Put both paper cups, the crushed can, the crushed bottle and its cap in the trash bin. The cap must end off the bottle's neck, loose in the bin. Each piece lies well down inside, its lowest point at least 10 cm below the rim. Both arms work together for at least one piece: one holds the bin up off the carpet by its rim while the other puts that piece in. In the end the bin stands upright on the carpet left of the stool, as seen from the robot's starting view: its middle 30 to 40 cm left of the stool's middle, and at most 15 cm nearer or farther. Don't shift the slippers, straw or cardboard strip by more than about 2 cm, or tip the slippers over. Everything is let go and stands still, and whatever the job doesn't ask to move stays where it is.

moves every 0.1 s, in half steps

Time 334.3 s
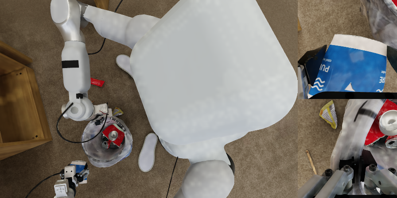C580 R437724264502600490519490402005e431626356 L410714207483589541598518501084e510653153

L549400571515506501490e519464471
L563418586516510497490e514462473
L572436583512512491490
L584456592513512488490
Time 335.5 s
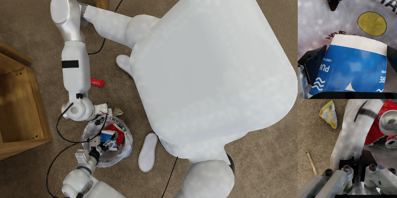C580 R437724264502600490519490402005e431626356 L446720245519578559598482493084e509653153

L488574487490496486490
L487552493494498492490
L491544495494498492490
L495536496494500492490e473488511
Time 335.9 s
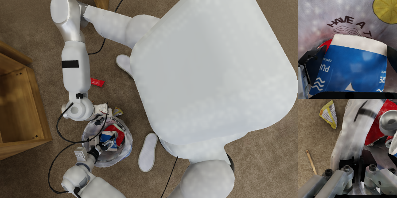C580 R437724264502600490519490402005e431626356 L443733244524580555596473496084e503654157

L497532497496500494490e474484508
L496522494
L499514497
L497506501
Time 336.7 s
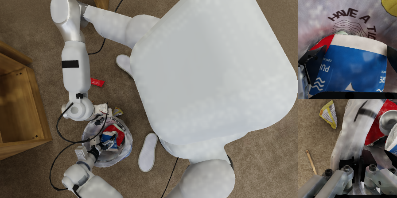C580 R437724264502600490519490402005e431626356 L443737243526580554596471497084e499651158

hold
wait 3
L500500500499500497515
L500500500499500497515
L500498500500500500512
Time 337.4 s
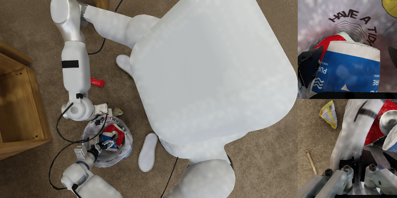C580 R437724264502600490519490402005e431626356 L442737243526580553596471497093e499651159

L503500499500500500506
hold
hold
hold
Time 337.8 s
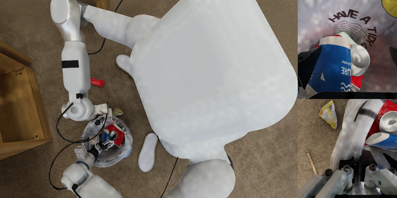C580 R437724264502600490519490402005e431626356 L442737243526580553596471497095e499651159

L499490491
L497482484499498502500
L491452484503498510500
L490424488507498515500
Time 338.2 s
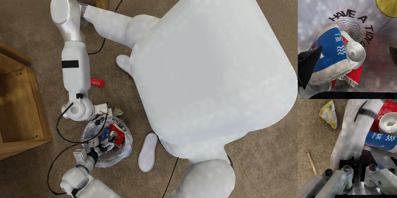C580 R437724264502600490519490402005e431626356 L442731240523581555597475497095e502648155

Re496482499 L489396490510498519500e538450454
Re495478496 L493380491512498521500e543446452
R491498514499502502496 L492384469511496523500
R487498525500506500496 L493392455512494521500
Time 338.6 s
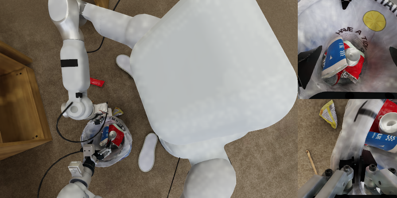C580 R436724265502599490518489402005e432623358 L440708236510578562599489499095e512639146

R469494557500516500496 L487426436507488515500
R458488581500524500496 L484454431505486510500
R449482607500534500496 L492478446502488505500
R447478617500536500496 L493486466501492503500
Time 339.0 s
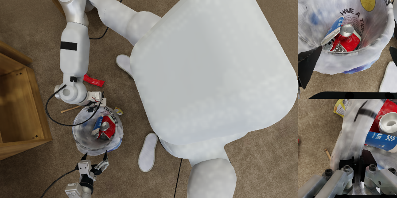C580 R429722279501599489502489401005e439620371 L438700224499577564600495507095e523635141

R448478626499538502496 L498494489
R453480625499540502496 L499498497
R462486629500540500496 L498498499
R465488632500540500496 Le499486497
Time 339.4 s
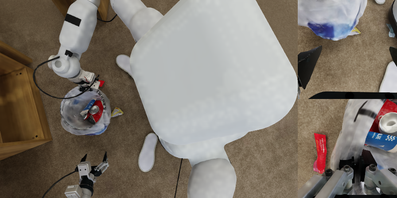C580 R419718308497599490472489405005e460616390 L438699223498576565600495508095e524634140

R470492636500540500496 Le499486497
R474492637500540500496 L499502496
R482494638500540500496
R486494639502542501496
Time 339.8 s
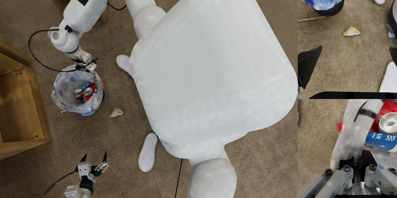C580 R415716336495599491446490416005e479613400 L438699223499576565600495508095e523633140

R495496638502542501496
R499496640500540500496
R505496640500540500496e573466516
R507496641502542501496e564460510
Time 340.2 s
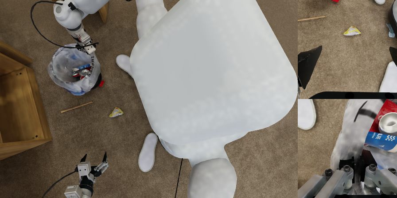C580 R415715362492599492425489435005e495609404 L438699223498576565600495508095e523633140

R518500645503540499496
R525502645501540498496
R532504643503540499496
R536506643503540499496 Le499488497
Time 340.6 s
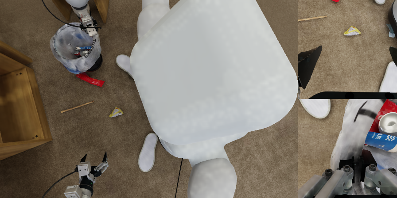C580 R420715390491599495410489458005e506604405 L438699223498576565600495508095e523633140

R542514638501542498496e533466497 Le499486497
R544518639502542501496e521464495
R548538632504538499496
R549554624503538497496
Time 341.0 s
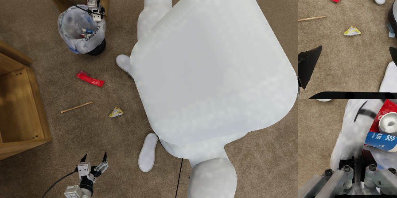C580 R426719412488599498402488482005e510599405 L438699223498576565600495508095e523631140

R536574577501526496496
R519582536501514498496
R509566503499506497496
R508546503e462504499
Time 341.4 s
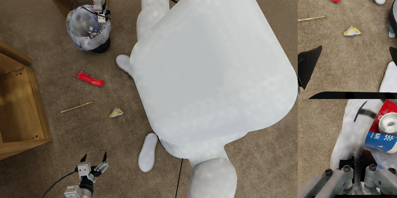C580 R430733421489599499401489495005e504601405 L438699223498576565600495508095e523631140

R505530504e471500498
R508526503
R505518504
R505512504
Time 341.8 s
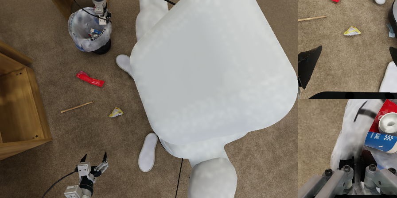C580 R430738421489599499401489495005e500602405 L438699223498576565600495508095e523631140

R502506505
R502502505
R504502506
R502502505
R502502505
R504502506
R505502504
R503502503
R503502503
R503502503
R503502503
R503502503
R503502503
hold
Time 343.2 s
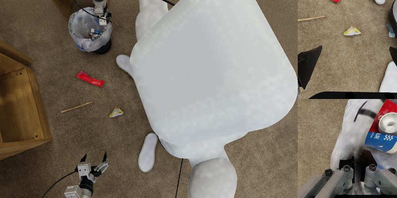C580 R431738421489599499401489496005e500602405 L438699223498576565600495508095e523631140

hold
hold
hold
R500500500500500500540
R500500500500500500540
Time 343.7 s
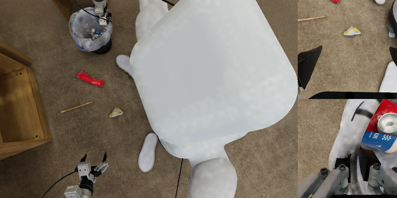C580 R430738421489599499401489496022e500602405 L438699223498576565600495508095e523631140

R500500500501500498540
R500500500501500498540
R500500500500500500540
R503500499500500500540
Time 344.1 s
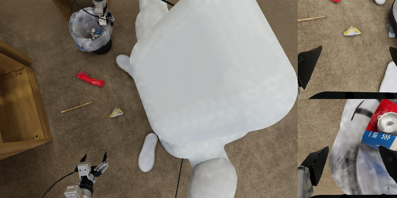C580 R430738421490599500401490496078e499602405 L438699223498576565600495508095e523631140

R503500499500500500527
R503500499500500500513
hold
hold
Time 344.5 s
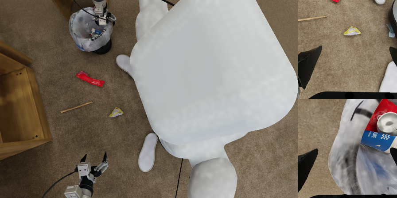C580 R430738421489599500401489496098e499602405 L438699223498576565600495508095e523631140

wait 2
R504486501
R506472502
R504436501
R504408499
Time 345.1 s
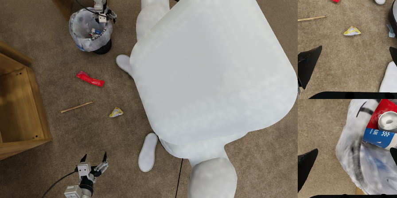C580 R433730422491600500400491496098e505599404 L438699223498576565600495508095e523631140

R502394501
R503394499e553456489
R499422497e533462491
R502450501
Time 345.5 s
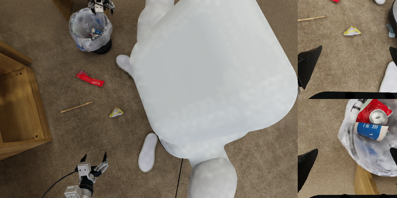C580 R433712422490599500401490496098e515592403 L438699223498576565600495508095e523631140

R503478497
R499492497
hold
hold
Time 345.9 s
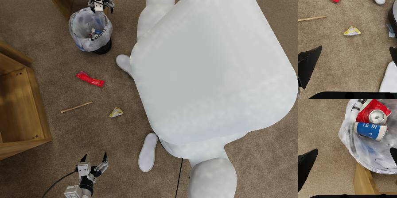C580 R434710422489599500401489496098e516591403 L438699223498576565600495508095e523631140

hold
hold
hold
hold
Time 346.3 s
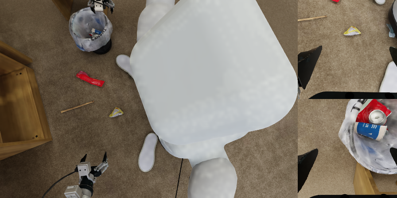C580 R434710422489599500401489496098e516591403 L438699223498576565600495508095e523631140

hold
hold
hold
hold
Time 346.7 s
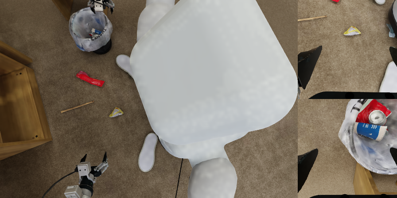C580 R433710422489599500401489496098e516591403 L438699223498576565600495508095e523631140

hold
hold
hold
hold
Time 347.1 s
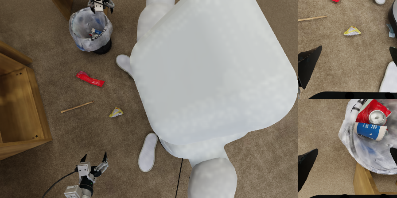C580 R433710422489599500401489496098e516591403 L438699223498576565600495508095e523631140

done
